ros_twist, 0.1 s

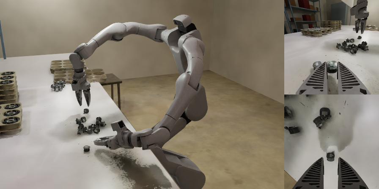R 428 -214 73, -11 -14 -98, 81 -58 -1, 46. L 449 262 45, 49 -80 -35, -86 -51 -1, 32. Base. Camera 746 1665 820, -34 -88 -34, -93 36 0

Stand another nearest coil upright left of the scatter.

right_twist: {linear: {x: 0.004, y: -0.003, z: 0.001}, angular: {x: 0.00, y: 0.00, z: 0.00}}
right_gripper: {position: 0.045}
left_twist: {linear: {x: -0.011, y: -0.005, z: -0.077}, angular: {x: 0.01, y: 0.04, z: -0.01}}
left_gripper: {position: 0.018}
cmd_vel: {linear: {x: 0.000, y: 0.000}, angular: {z: 0.00}}
